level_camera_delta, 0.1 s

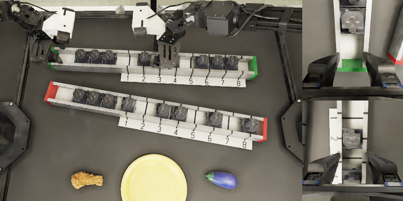R 10 618 347, -40 92 1, 5 1 100, 51. L -281 628 361, 19 98 1, -4 1 -100, 45. Camera 684, -1 95 32, 100 1 0

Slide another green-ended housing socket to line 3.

R532488499501501503501 L495506495498501502499
